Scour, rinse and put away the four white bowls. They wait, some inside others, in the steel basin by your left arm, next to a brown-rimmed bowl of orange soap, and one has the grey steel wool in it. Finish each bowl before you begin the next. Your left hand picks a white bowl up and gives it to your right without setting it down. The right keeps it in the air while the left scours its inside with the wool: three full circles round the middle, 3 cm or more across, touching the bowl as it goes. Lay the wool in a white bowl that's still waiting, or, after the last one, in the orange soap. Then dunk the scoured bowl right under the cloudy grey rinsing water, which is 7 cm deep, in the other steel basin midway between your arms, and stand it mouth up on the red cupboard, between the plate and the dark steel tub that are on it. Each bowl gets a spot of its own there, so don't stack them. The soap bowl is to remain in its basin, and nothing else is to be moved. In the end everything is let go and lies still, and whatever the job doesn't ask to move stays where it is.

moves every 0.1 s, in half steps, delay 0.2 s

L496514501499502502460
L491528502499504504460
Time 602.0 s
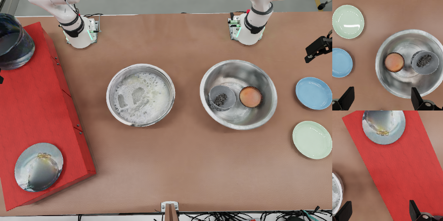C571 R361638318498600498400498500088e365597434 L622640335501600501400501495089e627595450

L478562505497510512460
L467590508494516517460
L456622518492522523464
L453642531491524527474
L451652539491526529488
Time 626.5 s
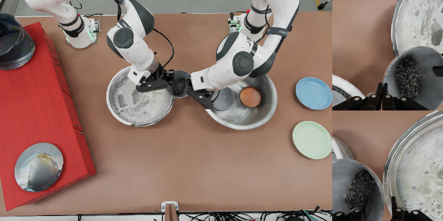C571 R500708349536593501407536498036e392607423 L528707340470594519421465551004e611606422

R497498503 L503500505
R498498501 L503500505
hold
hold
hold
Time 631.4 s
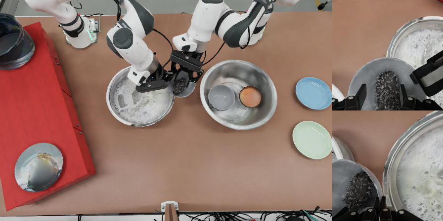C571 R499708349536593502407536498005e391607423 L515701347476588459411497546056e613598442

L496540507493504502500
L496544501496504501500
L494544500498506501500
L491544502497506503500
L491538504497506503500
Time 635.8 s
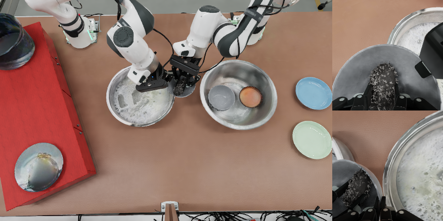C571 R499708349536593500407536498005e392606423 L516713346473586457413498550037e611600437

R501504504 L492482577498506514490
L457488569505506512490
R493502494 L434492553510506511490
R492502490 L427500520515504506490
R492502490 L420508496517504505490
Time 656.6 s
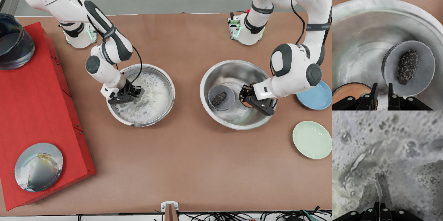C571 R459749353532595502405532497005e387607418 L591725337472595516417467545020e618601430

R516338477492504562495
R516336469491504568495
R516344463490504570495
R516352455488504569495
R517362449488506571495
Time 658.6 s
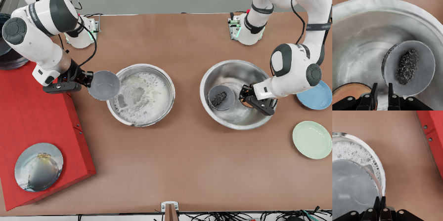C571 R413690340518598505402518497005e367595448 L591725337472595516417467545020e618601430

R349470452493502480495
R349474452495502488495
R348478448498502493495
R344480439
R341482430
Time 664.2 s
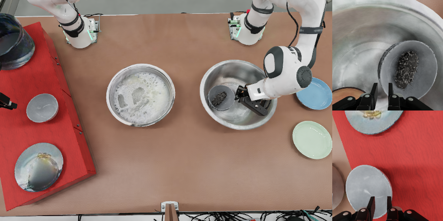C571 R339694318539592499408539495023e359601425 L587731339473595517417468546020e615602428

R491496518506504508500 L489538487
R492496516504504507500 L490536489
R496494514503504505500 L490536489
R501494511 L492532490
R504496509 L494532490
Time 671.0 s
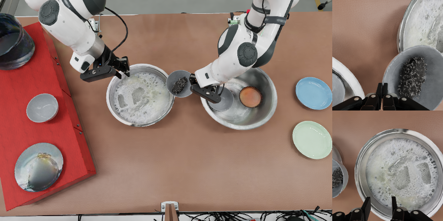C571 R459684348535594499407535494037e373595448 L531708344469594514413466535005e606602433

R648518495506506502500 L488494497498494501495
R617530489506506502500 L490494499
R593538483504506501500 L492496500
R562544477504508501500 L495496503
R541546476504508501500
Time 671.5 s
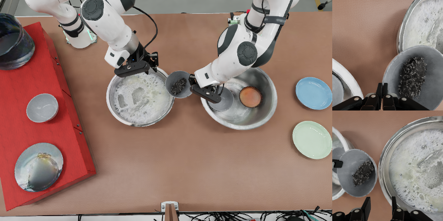C571 R486686354536593500407536494037e382598440 L530708343468594513412466533005e606602433

R528538478504506501500
R524530479504506501500
R521518483504506501500
R519510484504506501500
R517506484504506501500
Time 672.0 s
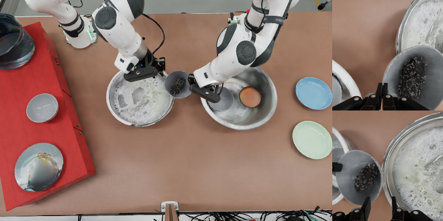C571 R491693353536593500407536495037e386600435 L529708344468594512412466533005e606602433

R517504484504506501500
R517504484504506501500
R517504484504506501500
R514506485
R509506490
R503504495
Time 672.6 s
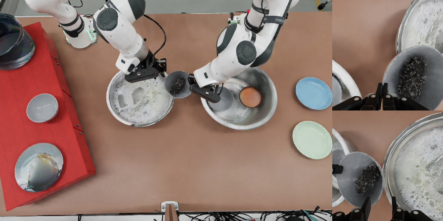C571 R492693352537593500407537497037e387600434 L529708344468594512412465533005e606602433

hold
R497496503
R495496505
R495496505 L501502502
R493498504 L501502502
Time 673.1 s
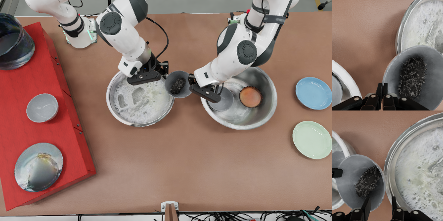C571 R494694350536593501407536498037e388602432 L529707343468594512412465533005e606602433

R495498503 L501502502
R495498503
R495498503
R495498503
R495498503
R495498503
R495498503
R495500503
R495500503
R495502503
R495502503
R496502501
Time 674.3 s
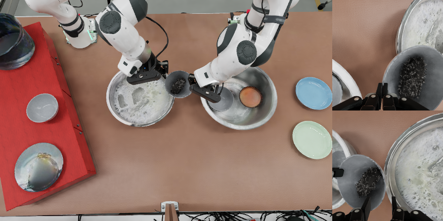C571 R493693350536593501407536498037e388601432 L529707344468594512412465533005e606602433

hold
hold
hold
hold
hold
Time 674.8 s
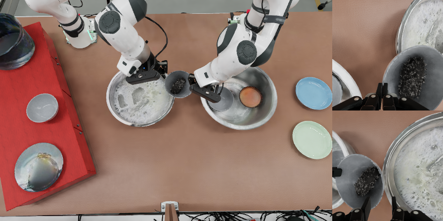C571 R493694351536593501407536499037e388601432 L529707344468594512412465533005e606602433

R505506497
R505512495
R511524490
R516534486502500501500
R523546483
R528556480
R528548480
R529544483
R529538483
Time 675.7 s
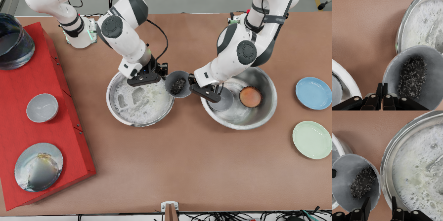C571 R493699351535594502406535499037e389602431 L529707344468594512412465533005e606602433

R529532485
R529530485
R527528484
R527528484
R524526486
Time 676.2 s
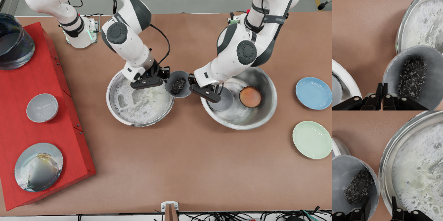C571 R495704351535594502406535499037e391604429 L529707344468594512412465533005e606602433

R524524486
R524524486
R524520486
R522516485
R522512485
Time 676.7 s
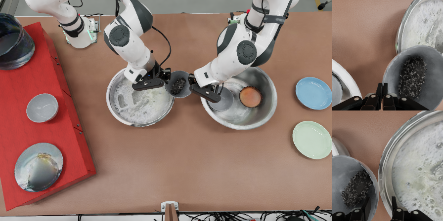C571 R496707350535594502406535499037e392605428 L529707344468594512412465533005e606602433

R521510485
R521510485
R520508487
R517506490
R512504493
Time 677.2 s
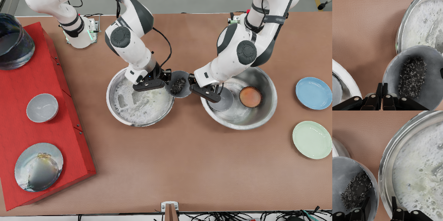C571 R497708350535594502406535499037e393605427 L529707344468594512412465533005e606602433

R507500498
hold
R498496501
R495496503
R493498502
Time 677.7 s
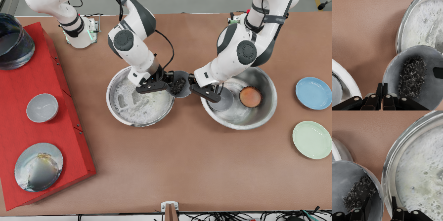C571 R499709348536593502407536499037e395607425 L529707344468594512412465533005e606602433

R493498502
R493498502
R493498502
R493498502
R495498503
R495498503
R495498505
R495498505
R495498505
R495498505
R495500505
R495500505
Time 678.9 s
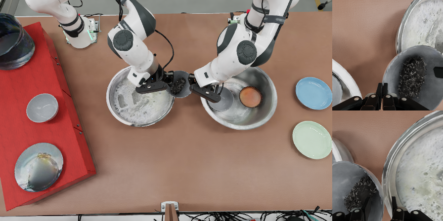C571 R499709348536593502407536499037e394607425 L529707344468594512412465533005e606602433

R497502503
hold
R499500502502500501464
R500500500500500500464
R500500500500500500466
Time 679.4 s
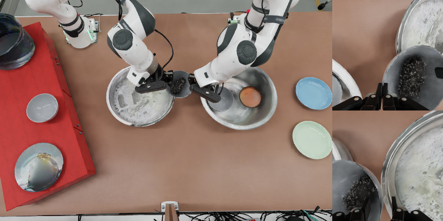C571 R498709349535593502407535499036e394606425 L529707344468594512412465533005e606602433

R502500499500500500481
R501500498500500500495
R502500499500500500495
R502500499500500500495
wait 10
L502500501500500500519
L502500501500500500519
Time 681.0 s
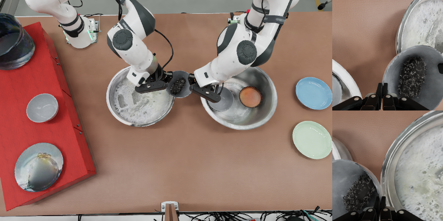C571 R498709349535594502406535499005e394606425 L529707344468594512412465533005e607602433

L502500501500500500519
R503498497 L502504501500500500508
R503498497 L502508501
R503498497 L502510501
R503498497 L500510500
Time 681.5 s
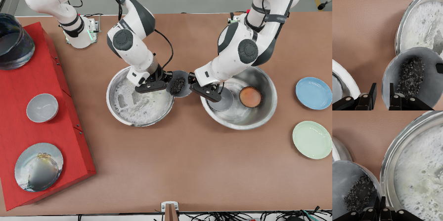C571 R498709349535594503406535498005e394606425 L529706344467594512412465533024e607602434

R503498497 L500508500
R503498497 L499506498
R503498497 L499504498
R503498497 L497502495
R503498497 L497500495
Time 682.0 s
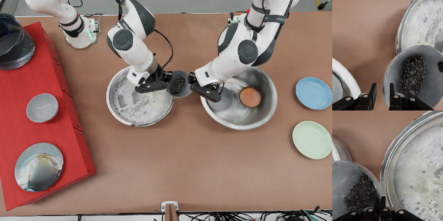C571 R498709349535594503406535498005e394606425 L530707344468594513412465533024e607602434

L499498496
L502488494
L502478494496500499500
L497466497486502498500
L487454501476502498500
L468454512459504498532
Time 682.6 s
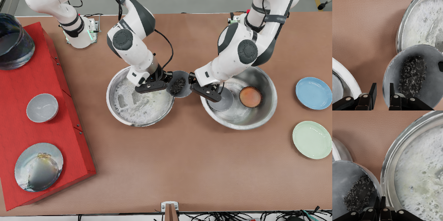C571 R498709349535594502406535498005e394606425 L530707344468594512412466534024e607601434

L453460529449502497532
L443470545441504497531
L439476552436504498519
R502500501498500499495 L446486550442504499507
L451492545448504501500
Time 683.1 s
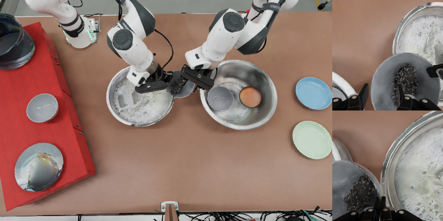C571 R498709349535594502406535498005e394606425 L523701343473595483413483547053e611599440

L467506533462502503500
L476518521474500504500
L487528509486498505500
L492534500495496505500
L493540494498496506500
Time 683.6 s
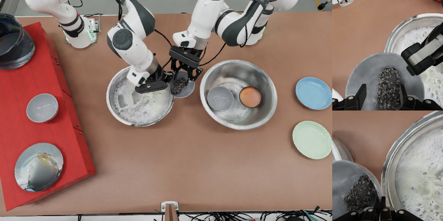C571 R498709348536593502407536498005e394606425 L515702349474586457415501553056e613597444

L494542490501494504500
L495544488501494504500
L495542488499494504500
R496502501 L495536488499494504500
R496502501 L497530489501494504500
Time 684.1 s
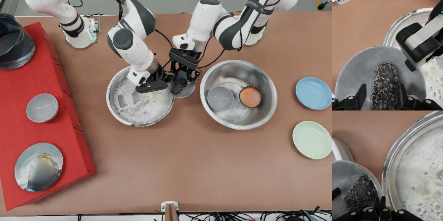C571 R499709349536593502407536498005e394606425 L514709350473586456416502554056e610598443

R496502501 L497522489501494504500
R496502501 L497514489500494506500
L497508489498494506500
L497504489499494504500
L498504491501494504500
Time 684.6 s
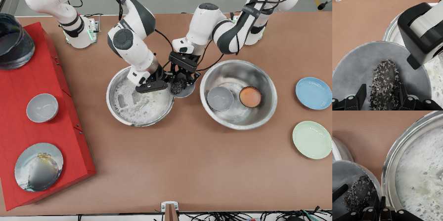C571 R499709349536593502407536498005e394606425 L514714350473585456416502554056e607599441

L498504491501494504500
L496504491501494504500
L496504493
L498502493
L498502493
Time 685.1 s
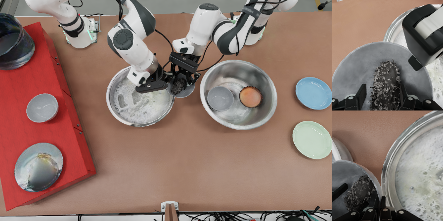C571 R499709349536593502407536498005e394606425 L514714350473585455415500553056e607600441

R498496499 L497502495
R498496499 L497500495
R498496499 L497500497
R498496499
R498496499
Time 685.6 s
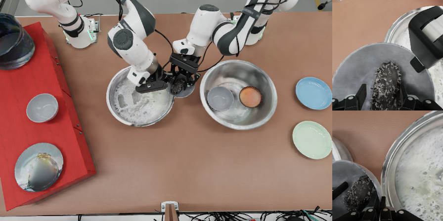C571 R499709349535593502407535498005e394606425 L514714349472585455414500552056e607600440

R498496499
R498496499
hold
L499500502500500500460
L501502502500500500460
L501502502501500498460
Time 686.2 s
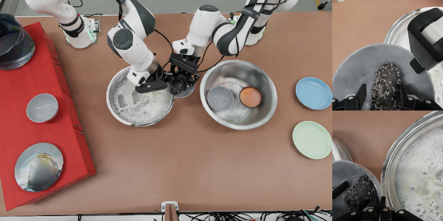C571 R499709349535594501407535498005e394606425 L514714349472585455414500552056e606600440

L501500502500500500460
L501500502500500500466
L501500502500500500466
L501500502500500500465
hold
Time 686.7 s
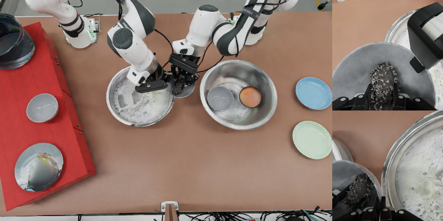C571 R499709349536593501407536498005e394606426 L514714349472585455414500552035e607600440

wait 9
L521482491507502498490
L540466480514502495490
L554464498511504499490
L561464520503506505490
L528472553501508511490
L493480575502512515490
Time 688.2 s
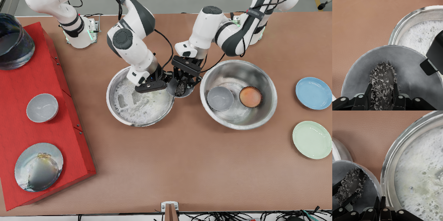C571 R498709349535594501406535498005e394606426 L518713346473587458414499552035e608599441

L462490569507514514490
R502498494 L442498555512512511490
R500498492 L436506525515512506490
R501496490 L432514499516510502490
R501496490 L445504465516506496490
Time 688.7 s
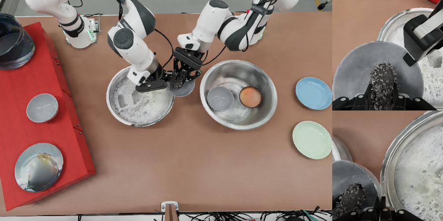C571 R498709350535594502406535498005e394606426 L513710354464585461417490555035e611598443

R502496492 L454490438515502489490
R503498495 L483482421510500486490
R505500503 L508476413506498485490
R506502508 L537488429499498487490
R506502508 L560498443493496488490
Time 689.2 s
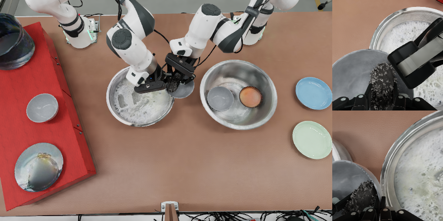C571 R498709348535593501407535499005e394606426 L508709349468589469417489555035e607600440

R506502508 L571512475488498491490
R506502508 L576520503485496494490
R504502509 L565514536485498502490
R506504510 L558506556487498509490
R504504509 L530496574492502514490
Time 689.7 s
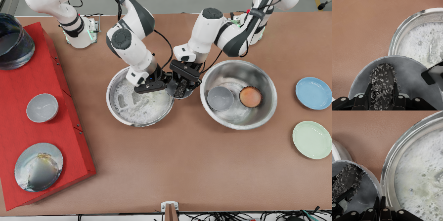C571 R498708347536593500407536499005e394606426 L516710342475589463416498553035e607600439

R503502505 L503488583497506518490
L470484575504508516490
R496500491 L448486563509510515490
R495500486 L435496537514508510490
R495500486 L429508512515510506490
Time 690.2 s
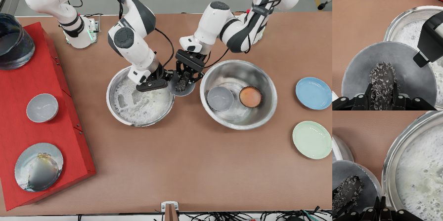C571 R499709350535594502406535497005e394606426 L517711352467585460417493555034e612598443

R495500486 L438502478515506500490
R497500489 L445498450514504493490
R500500492 L469488430511502488490
R506500500 L491478415508500486490
R509500506 L525482422502498486490
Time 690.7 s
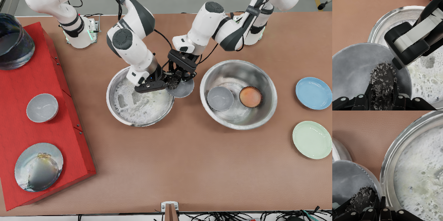C571 R498709348535594501406535498005e394606426 L508710353465588467418488556034e608599442

R508502508 L549490432497496487490
R508502508 L566504461490498489490
R506502508 L574514486488496491490
R506502508 L567514520486496498490
R505502512 L563510545486498507490
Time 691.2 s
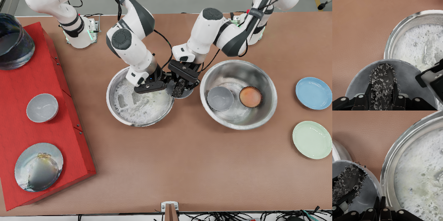C571 R498709347536593501407536499005e394606426 L514708342473590466416496554034e607600439

R504498509 L543500567491500512490
R501496504 L520490582494504515490
R494498498 L486484579500506516490
R491498494 L459480572504508517490
R490498489 L440490548509508513490
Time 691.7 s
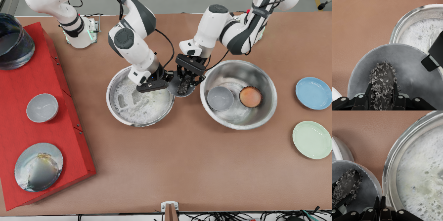C571 R500709350536593502407536497005e394606425 L519712349470586459416496554034e611598442

R492496490 L429500527514508510490
R493496488 L433502495516508502490
R493496488 L437504465516508496490
R496496491 L456494439513504491490
R501496498 L475480421511500488490
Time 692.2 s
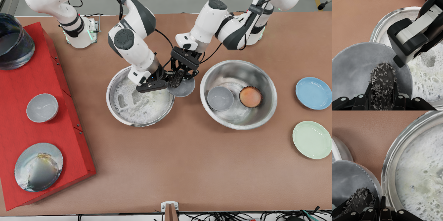C571 R499709349535594502406535498005e394606425 L510710355463586465418488556034e610598443

R502500507 L509480420505498487490
R503504511 L534484424502496486490
R503504513 L557498449495498488490
R503504513 L570510469488498489490
R503504511 L569516504487498495490
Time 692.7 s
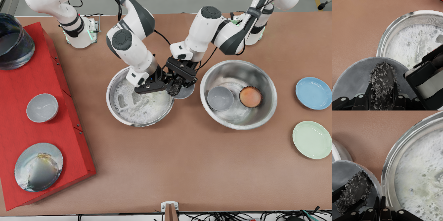C571 R498708347536593501407536499005e394606425 L511707344471590468416492554034e606600439

R503504513 L566516532485496502490
R501504513 L552506555487498509490
R499504510 L537496574490502514490
R497502503 L504488580496506515490
R493500496 L475482578502508517490
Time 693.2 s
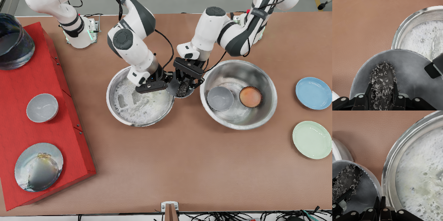C571 R499709349536593502407536498005e394606425 L519711345473587460415498553034e609599440

R492498492 L449486559507508514490
R490496489 L431492542511508513490
R493496488 L429500510515508506490
R493494488 L430508482516508500490
R495494488 L447498451514504493490
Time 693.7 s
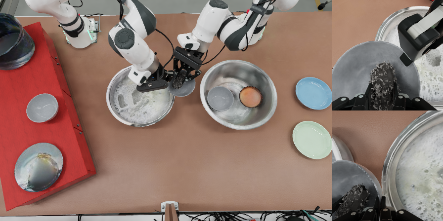C571 R499710350535594502406535498005e394606425 L513710355464585462418489556034e611598443

R498496493 L460486430513502489490
L492480419507500487490
R507502506 L517480418504498486490
R508504508 L545492437497496487490
R506504508 L565502455493496488490
